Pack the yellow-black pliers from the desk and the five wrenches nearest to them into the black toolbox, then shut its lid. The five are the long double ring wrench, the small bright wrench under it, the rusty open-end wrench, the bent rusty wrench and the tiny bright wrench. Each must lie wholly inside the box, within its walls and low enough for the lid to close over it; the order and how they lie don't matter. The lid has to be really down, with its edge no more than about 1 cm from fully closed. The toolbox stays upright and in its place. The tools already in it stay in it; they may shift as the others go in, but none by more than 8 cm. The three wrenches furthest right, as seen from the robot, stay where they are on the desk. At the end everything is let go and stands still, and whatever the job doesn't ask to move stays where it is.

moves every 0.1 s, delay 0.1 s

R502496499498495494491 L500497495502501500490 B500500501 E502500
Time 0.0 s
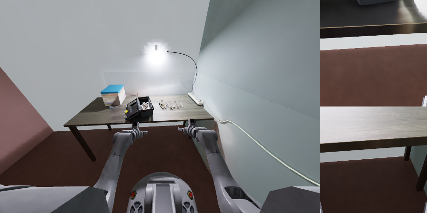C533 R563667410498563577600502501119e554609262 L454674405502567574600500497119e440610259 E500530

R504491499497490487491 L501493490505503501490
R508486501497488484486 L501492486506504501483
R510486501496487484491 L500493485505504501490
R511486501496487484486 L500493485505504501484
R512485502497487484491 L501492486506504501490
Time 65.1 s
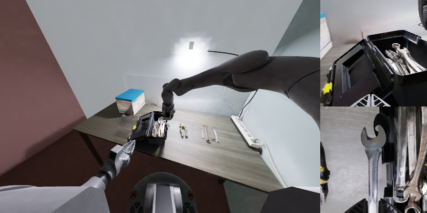C530 R518623410512590541401505516012e572518326 L455627354525528593594514470000e421577194 E500530

R472502499
R479514498
R478525498501499500490
R477526498
R487529500
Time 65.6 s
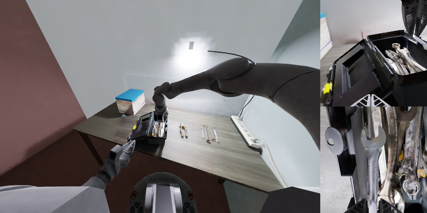C530 R505628409511590542401506513012e562523327 L455627354525528593594514470000e421577194 E500530

R496533501
R498531500
R498526500
R499515502500500500514
R499507502500500500512
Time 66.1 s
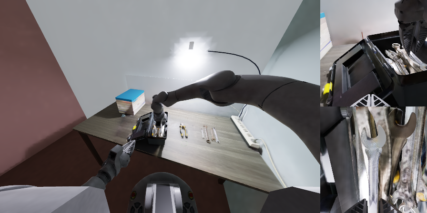C530 R503641409511590542401506513012e558531326 L455627354525528593594514470000e421577194 E500530

R498502501501499500511
R498502500
R499502501
R500500503
R501488502
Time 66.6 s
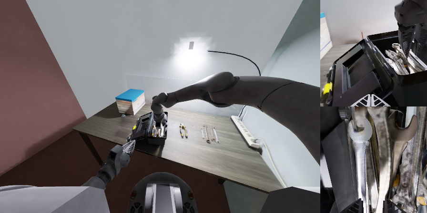C530 R503642409511590543401506512023e558532326 L455627354525528593594514470000e421577194 E500530

R501477501
R501461501
R499453501
R512462499499501501500
R525474497
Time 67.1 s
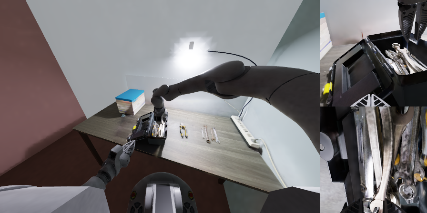C530 R505628410511590543401506513023e562524327 L455627354525528593594514470000e421577194 E500530

R524484497499501501500e523478499
R523490497499502501500e520481498
R520492498
R519494498
R515495498499501501500
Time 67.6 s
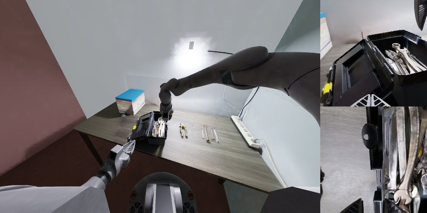C530 R516622408511590541401505515023e572515326 L455627354525528593594514470000e421577194 E500530

R511496499
R513492498
R515488496
R510490498
R503496499
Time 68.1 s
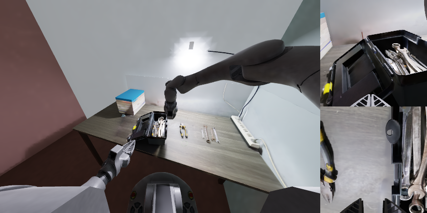C530 R523619407511591541401504516023e578512325 L455627354525528593594514470000e421577194 E500530

hold
hold
hold
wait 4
R510503504e506501499
R536511512501502501500e521505495
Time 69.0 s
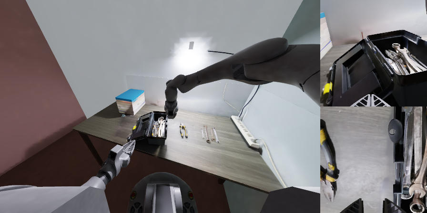C530 R524618407510591541401504516023e581511324 L455627354525528593594514470000e421577194 E500530

R572523519501504502500e540511488
R602538513500505502500e553517480
R620550497497506502500e559520472
R623556478495507503500e558522465
R612555463494507503500e551521462
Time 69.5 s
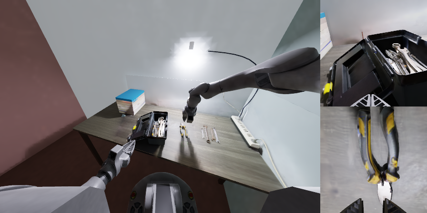C530 R566634411510591540402502520023e600517316 L455627354525528593594514470000e421577194 E500530

R589548457494506503500e539517466
R555531467496504502500e524511477
R524513485e510506490
R505504496
R500503499
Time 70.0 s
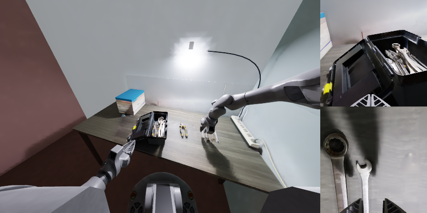C530 R597649397510594534404500527023e614522304 L455627354525528593594514470000e421577194 E500530

R499503499
R500502500
R500501501
hold
hold
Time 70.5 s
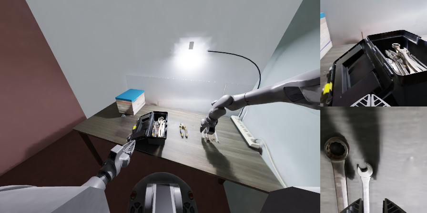C530 R597650397509594533404500527023e615523303 L455627354525528593594514470000e421577194 E500530

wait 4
R503506497
R505511494
R506516493
R506519492
R505515494
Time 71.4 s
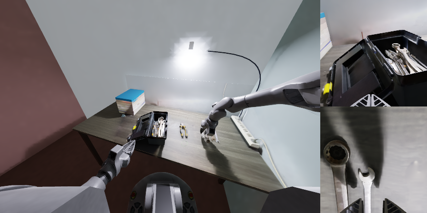C530 R597653396509594534404500526023e615524303 L455627354525528593594514470000e421577194 E500530

R504510496
R503506498
R503505499
R503504499
R503503499
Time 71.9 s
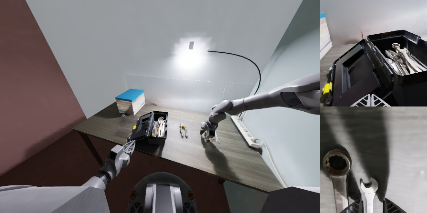C530 R598657395509594533404500526023e615526303 L455627354525528593594514470000e421577194 E500530

R503503499
R503503499
R503503499
R503503500
R503503500500500499496
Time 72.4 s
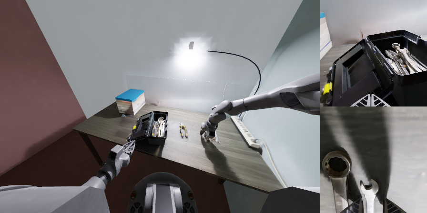C530 R598658395509594533404500526023e614526303 L455627354525528593594514470000e421577194 E500530

R502503499
R502502499499500500489
R502502498499501500492
R502502498
R501502498
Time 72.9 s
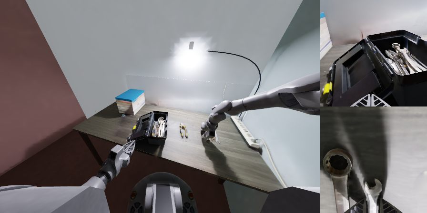C530 R598658395509594533404500526013e614527304 L455627354525528593594514470000e421577194 E500530

R500502498
R500502498
R500501498500500500487
R500501498500500500487
R500498498500500500489
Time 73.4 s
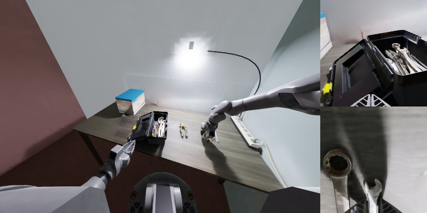C530 R598658395510594533404500527012e614526304 L455627354525528593594514470000e421577194 E500530

R501495498499500500489
R502489499499500500489
R502484501
R501479501
R501476500
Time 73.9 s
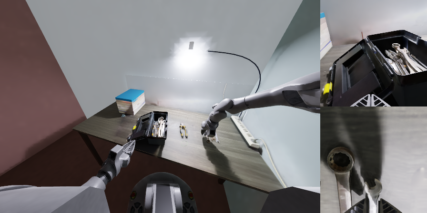C530 R598654395509594533404500527012e615525303 L455627354525528593594514470000e421577194 E500530

R501484500
R501493501
hold
hold
R488494499500499499490
R474490499501498499490
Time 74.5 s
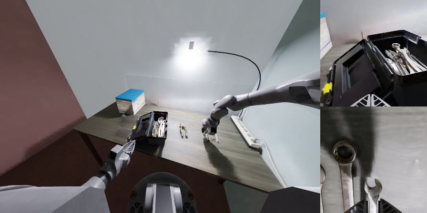C530 R598649394510594532404501527012e616522302 L455627354525528593594514470000e421577194 E500530

R464487502502498499490
R462484505502498500490
R462484505502497500490
R463485504502497499490
R462485504502498499490
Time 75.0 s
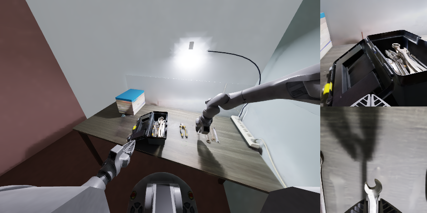C530 R582644393510594534403502523012e614519305 L455627354525528593594514470000e421577194 E500530

R461485504502498499490
R476490504
R476490503502498500490
R469487503
R461484503502498500490
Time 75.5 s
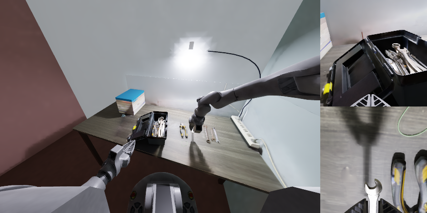C530 R568639393511593536402504520012e609517309 L455627354525528593594514470000e421577194 E500530

R476490503
R476490502501498499490
R469487503502498499490
R461485503502497500490
R476491501
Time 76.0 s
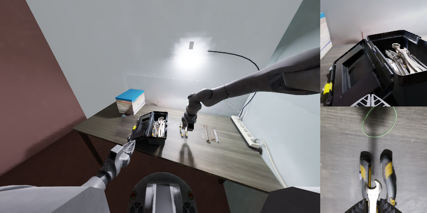C530 R554634394511592538402505517012e603515313 L455627354525528593594514470000e421577194 E500530

R476492501501498499490
R469489501
R460487501502498500490
R476493500
R476494499501498500490
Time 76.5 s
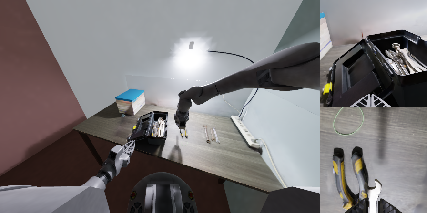C530 R540629394511591540401505515012e596514318 L455627354525528593594514470000e421577194 E500530

R469492500501498499490
R461489500
R476494501
R476496501501499500490
R470495501501499499490
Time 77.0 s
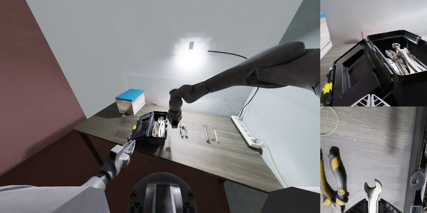C530 R527626393511590541401506512012e587513322 L455627354525528593594514470000e421577194 E500530

R461493501e468496510
R475497501e478494506
R475496503501499500490
R470497503
R460498502501499500490
